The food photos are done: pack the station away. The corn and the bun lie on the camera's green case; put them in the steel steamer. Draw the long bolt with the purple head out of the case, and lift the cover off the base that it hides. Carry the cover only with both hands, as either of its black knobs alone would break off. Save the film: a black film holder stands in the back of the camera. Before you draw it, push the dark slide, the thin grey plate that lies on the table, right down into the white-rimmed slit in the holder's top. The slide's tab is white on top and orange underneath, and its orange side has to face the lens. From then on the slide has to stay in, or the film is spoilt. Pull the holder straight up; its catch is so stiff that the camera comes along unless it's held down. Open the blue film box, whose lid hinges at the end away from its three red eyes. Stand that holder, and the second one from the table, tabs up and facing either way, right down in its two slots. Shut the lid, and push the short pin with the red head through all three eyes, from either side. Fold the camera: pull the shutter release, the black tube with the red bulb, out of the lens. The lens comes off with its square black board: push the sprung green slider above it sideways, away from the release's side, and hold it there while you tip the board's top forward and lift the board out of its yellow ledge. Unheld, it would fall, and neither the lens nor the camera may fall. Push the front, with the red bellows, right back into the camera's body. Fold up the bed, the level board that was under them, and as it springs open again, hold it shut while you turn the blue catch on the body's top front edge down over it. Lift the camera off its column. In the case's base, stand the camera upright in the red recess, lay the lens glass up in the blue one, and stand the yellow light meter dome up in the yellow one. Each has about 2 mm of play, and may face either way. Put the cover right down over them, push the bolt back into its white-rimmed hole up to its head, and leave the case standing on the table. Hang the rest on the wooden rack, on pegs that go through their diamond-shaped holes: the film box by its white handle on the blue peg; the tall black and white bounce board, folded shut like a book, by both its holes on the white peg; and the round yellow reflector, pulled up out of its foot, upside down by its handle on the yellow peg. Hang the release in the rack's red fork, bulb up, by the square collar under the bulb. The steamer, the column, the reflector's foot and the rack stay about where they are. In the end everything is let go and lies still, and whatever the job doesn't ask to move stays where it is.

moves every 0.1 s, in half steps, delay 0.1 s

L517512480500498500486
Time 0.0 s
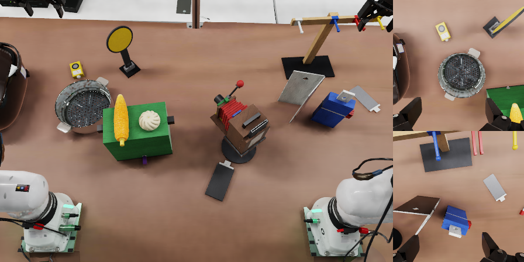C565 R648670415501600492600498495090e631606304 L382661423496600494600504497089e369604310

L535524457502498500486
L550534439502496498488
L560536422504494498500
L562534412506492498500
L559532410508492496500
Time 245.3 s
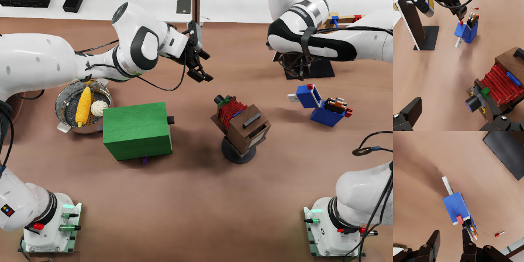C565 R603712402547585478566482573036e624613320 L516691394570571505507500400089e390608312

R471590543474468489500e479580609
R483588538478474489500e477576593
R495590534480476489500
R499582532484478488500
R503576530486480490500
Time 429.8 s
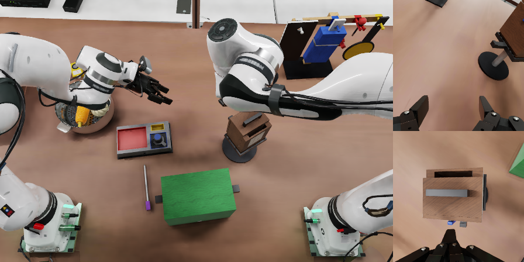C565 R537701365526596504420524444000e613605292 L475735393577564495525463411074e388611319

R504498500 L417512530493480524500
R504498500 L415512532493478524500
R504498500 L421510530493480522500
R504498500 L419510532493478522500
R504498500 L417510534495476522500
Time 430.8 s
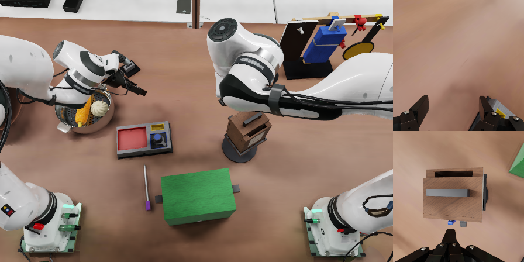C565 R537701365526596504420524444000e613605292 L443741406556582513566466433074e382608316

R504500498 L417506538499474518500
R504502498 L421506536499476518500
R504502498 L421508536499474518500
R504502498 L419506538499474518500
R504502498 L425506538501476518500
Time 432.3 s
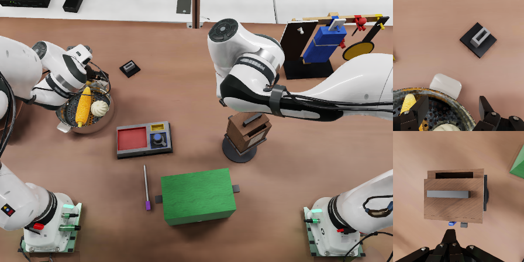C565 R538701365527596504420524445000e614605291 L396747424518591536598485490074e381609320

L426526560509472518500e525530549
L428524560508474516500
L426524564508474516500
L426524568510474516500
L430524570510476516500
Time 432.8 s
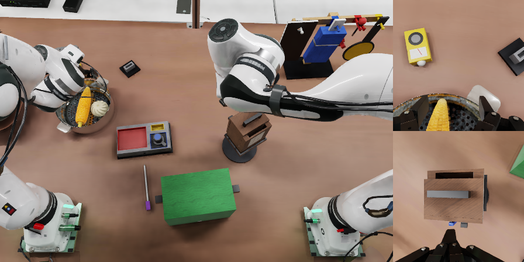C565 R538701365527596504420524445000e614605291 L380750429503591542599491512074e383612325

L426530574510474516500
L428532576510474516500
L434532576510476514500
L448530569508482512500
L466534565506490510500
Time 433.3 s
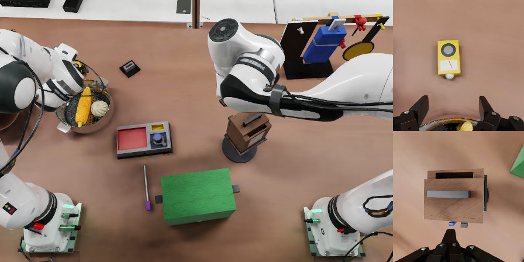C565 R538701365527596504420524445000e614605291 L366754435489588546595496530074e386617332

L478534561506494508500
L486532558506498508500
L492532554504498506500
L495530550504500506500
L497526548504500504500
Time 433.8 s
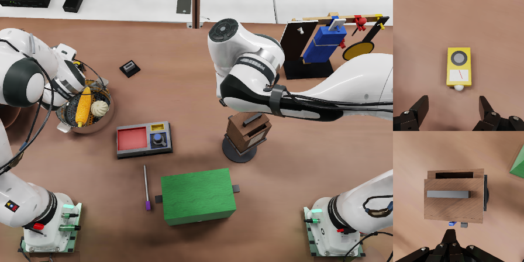C565 R538701365527596504420524445000e614605291 L361758439484587547593498536074e387621338

L499526546
L497526544
L497524544
L501522540502502506500
L505518538502504506500
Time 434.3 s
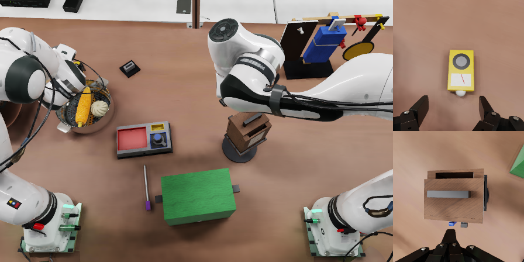C565 R538701365527596504420524445000e614605291 L359760442483587547593498538074e386624341

L507516536502504506500e513526524
L509512534502504506500
L507510532502506506500
L505510528502506506500
L505510526502506506500
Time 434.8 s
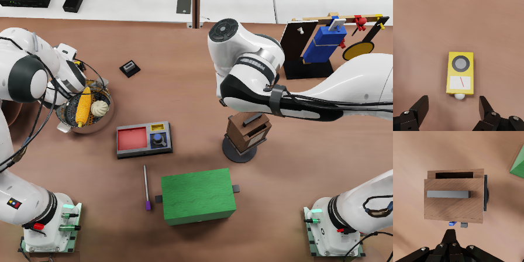C565 R538701365527596504420524445000e614605291 L359761443483586547592498538074e386625342

L505510520502504504500
L502506514
L500502506
hold
L500496498
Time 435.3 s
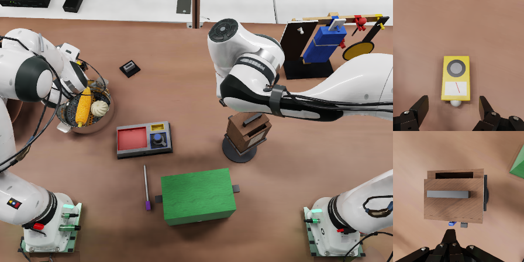C565 R538701365527596504420524445000e614605291 L360763447482586548593500536074e387628344

L500496496
L500496496
L500496496
L500496496
L500496496
L502496496
L504496496
L504496496
L504494496
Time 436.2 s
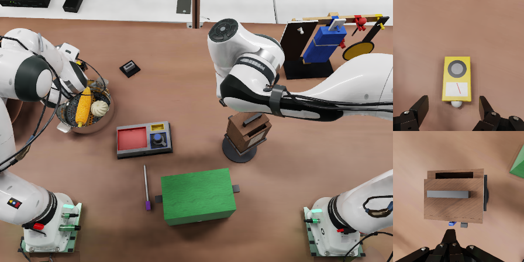C565 R538701365527596504420524445000e614605291 L360763447482586548593500536074e387628345

L502494496
L500496496
L500500494
L500502492
L500502494
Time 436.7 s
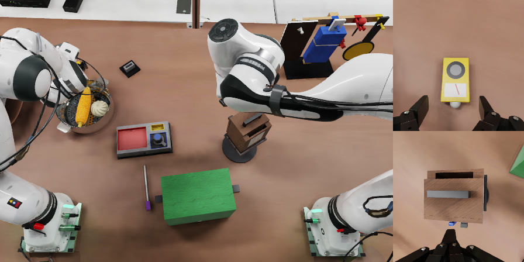C565 R538701365527596504420524445000e614605291 L360762447482585549593499536074e387627344

L500502496
hold
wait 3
L498512506
L494526512
L491538518
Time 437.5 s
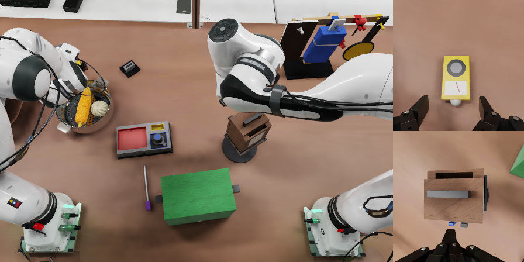C565 R538701365527596504420524445000e614605291 L360763446482586548593499536074e386627344

L487542524
L485542528
L487544532
L489544534
L489544536
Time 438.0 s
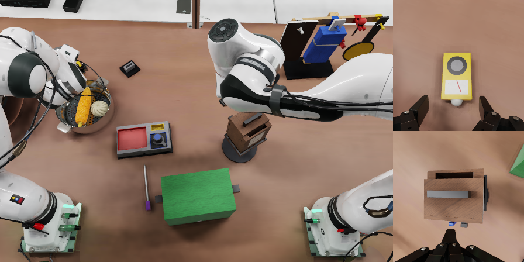C565 R538701365527596504420524445000e614605291 L359766446484586548593498536074e383628347

L489542536
L489538532
L489536532
L489536530
L491532528
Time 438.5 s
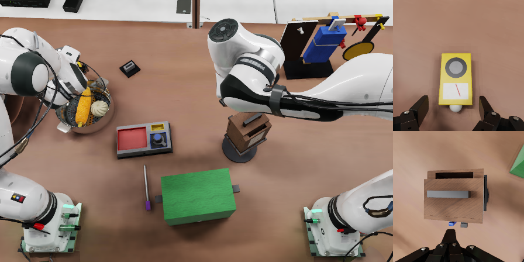C565 R538701365527596504420524445000e614605291 L359770448484586548594498535074e382631349

L491530526
L493526524
L493524522
L493524522
L493524520
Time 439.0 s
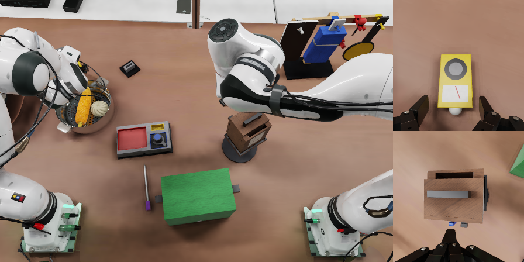C565 R538701365527596504420524445000e614605291 L358770449484586548594498535074e382633351

L493524518500498502460
L494520512500498502460
L496512508500498502460
L496502502500498500460
L498500496500498500460
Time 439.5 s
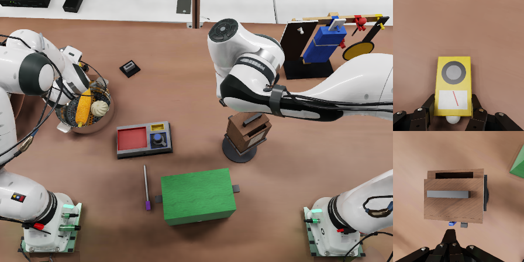C565 R538701365527596504420524445000e614605291 L358773452482586549594499535051e382636353

L500500492498498500460
L500500492498498500460
L500500492
L504500492
L504500492
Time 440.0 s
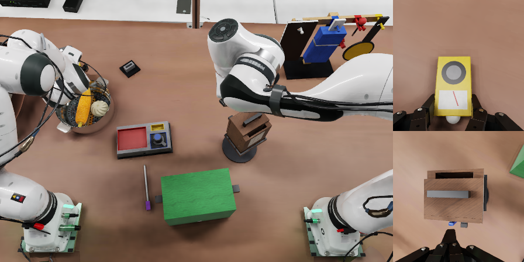C565 R538701365527596504420524445000e614605291 L357773453481585549593500536051e383636353

L504500492
L504500494
L504500494
L504500494
L502500496
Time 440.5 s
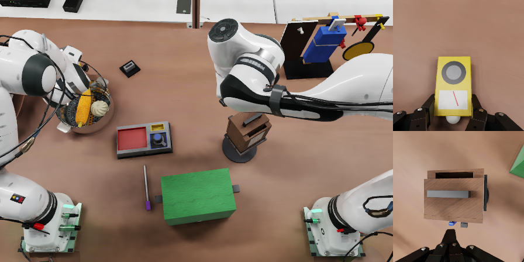C565 R538701365527596504420525445000e614605291 L357773452481586548593500537051e384636353

L502500496
L502500496
L502500496
L502500496
L502470496
L502438494
L510404490494502498490
L518374485490504498490
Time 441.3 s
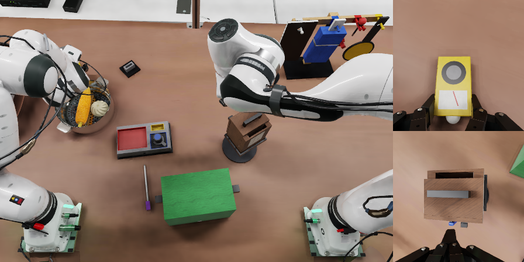C565 R538701365527596504420525445000e614605291 L357772452482587546593500537051e387634350

L539352469480506495490
L557346454470504493490
L570360436464506493490
L574376426460506495490
L568412428466506495490
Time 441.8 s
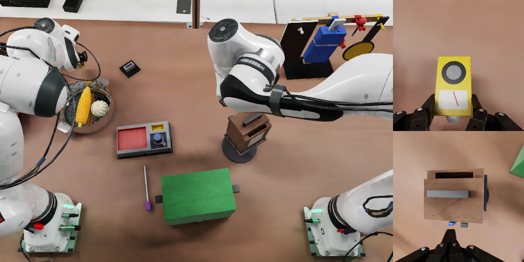C565 R538701365527596504420524445000e614605291 L368749445488595528595503532051e399623332

L562438436474506497490
L559454448478506499490
L535464471488504502490
L537466475490504502490
L541466475490504500490
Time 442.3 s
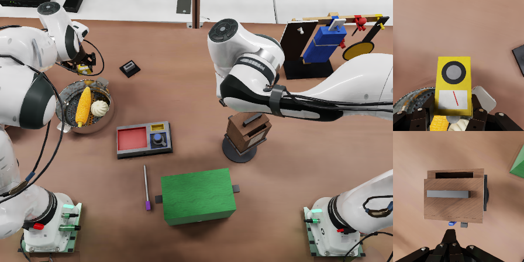C565 R538701365527596504420524445000e614605291 L382742430494599508596504527051e398616322

L553464468486504500490
L540462483492504500490
L542460485492504500490e468480485
L543462481492504500490
L555462472488504500490
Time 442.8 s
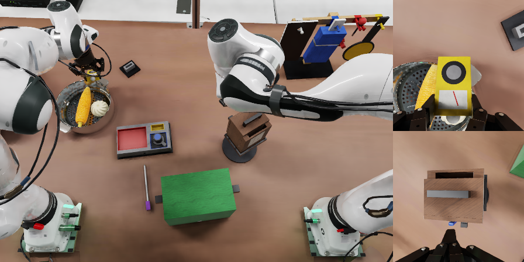C565 R538701365527596504420525445000e614605291 L393741421496600497597504524051e398614319

L544464487494502500490
L548466485494502500490
L549470481494504502490
L557470472490504500490
L544470487
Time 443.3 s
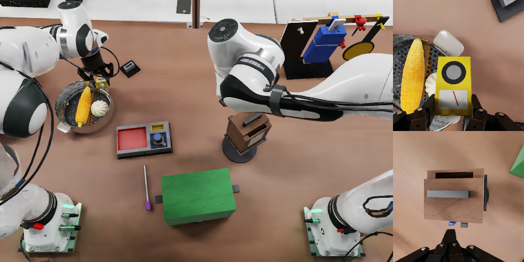C565 R538701365527596504420525445000e614605291 L404740411500599485598504521051e397613317

L546470489496502500490
L550472485494502500490
L561472474490502498490
L550474489
L554476488494500498490
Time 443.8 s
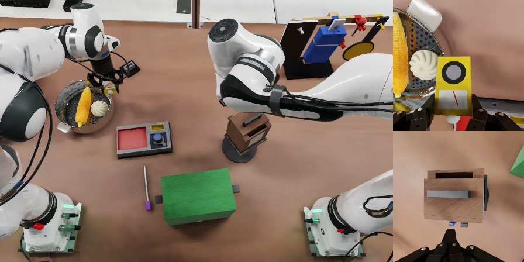C565 R538701365527596504420525445000e614605291 L415739401500597475598504517051e397613316

L560476484494498496490e492498502
L571478476490498494490e494500504
L556480490494498494490
L556480490492498494490
L558480488490498492490
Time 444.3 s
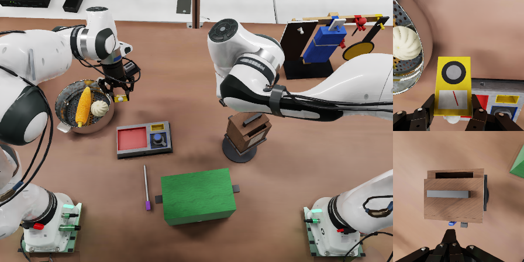C565 R538701365527596504420525445000e614605291 L426739392502594466599503514051e399613315

L565482480488498492490
L550486495494498496490
L552490495492498496490
L558494492490498496490
L566496486486498496490
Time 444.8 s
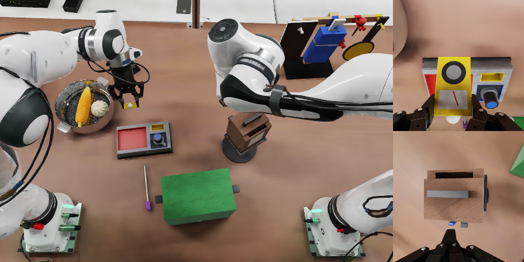C565 R538701365527596504420525445000e614605291 L438736382507589455599498512051e400614315

L548502501492498500490
L550506501488500498490
L556506496482500497490
L554506498480500495490
L552510501476504493490
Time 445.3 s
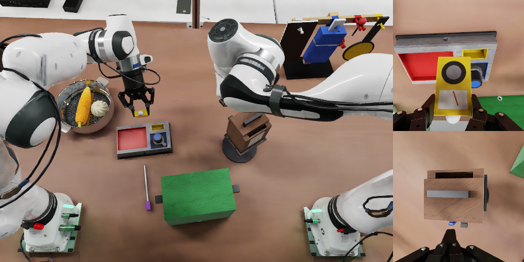C565 R538701365527596504420525445000e614605291 L450735372511582443599494511051e403616317

L548516505476506491490
L540520511478506491490
L527522523488504494490
L515530530494502496490
L509532530496502498490
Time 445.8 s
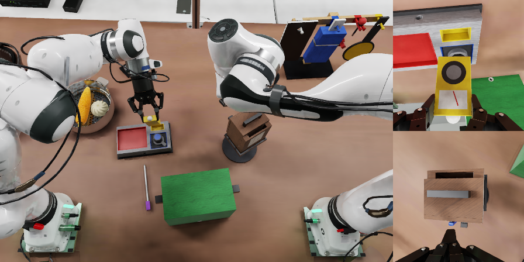C565 R538701365527596504420525445000e614605291 L458735366515570430599489510051e409622322

L507532528
L507532528498500498490
L505532530
L505530530
L503530530500500500490
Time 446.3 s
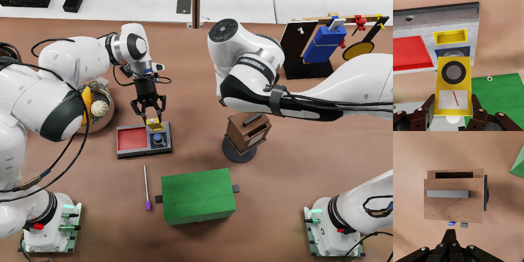C565 R538701365527596504420525445000e614605291 L460739365516567427599488510051e412626324

L503528530e505526532
L501524532
L499520532
L497516534
L497514534
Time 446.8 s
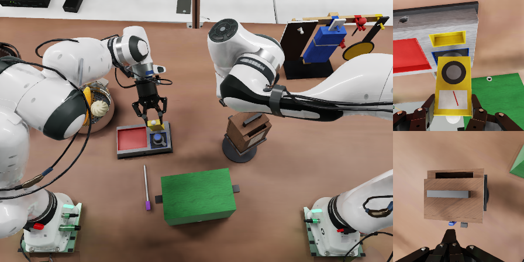C565 R538701365527596504420525445000e614605291 L461741364516565426599487510051e412627326

L497514534
L497516534
L495516530
L495514522
L496510512
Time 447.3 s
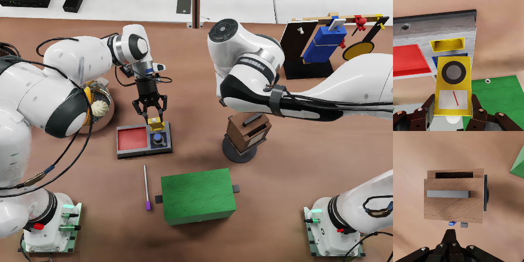C565 R538701365527596504420525445000e614605291 L461742368517566427599487511051e412628328

L498506504
hold
L496500498
L494498498
L492498498
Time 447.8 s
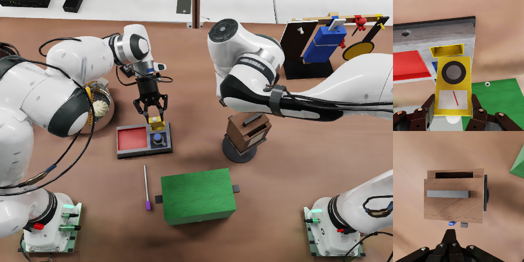C565 R538701365527596504420525445000e614605291 L461743369516567427599487511051e413630329

L494496498
L498496498
L498496498
L500496498
L500496498
L500496498
L500496498
L500496498
L500496498
L500496498
L500498496
